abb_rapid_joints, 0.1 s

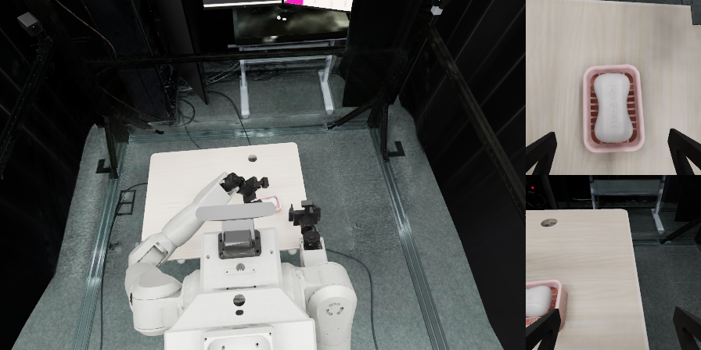R joints 31 -4 -4 125 -5 -26 1, 444 -249 131, 93 1 -37, 0 -100 -1, 89. L joints 30 27 -50 -99 -6 46 58, 510 -67 122, 6 -58 -81, -100 -8 -1, 89. Camera -147 -49 1407, 51 -3 -86, -8 -100 -1
T_ROB_R: MoveAbsJ [31.3,-3.6,-3.7,125.3,-5.2,-26.1,1.2], vmax, fine, tool0;
T_ROB_R: g_MoveTo 88.9;
T_ROB_L: MoveAbsJ [29.7,27.3,-50.4,-99.4,-5.8,46.4,58.4], vmax, fine, tool0;
T_ROB_L: g_MoveTo 88.8;

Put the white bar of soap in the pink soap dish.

Stop;
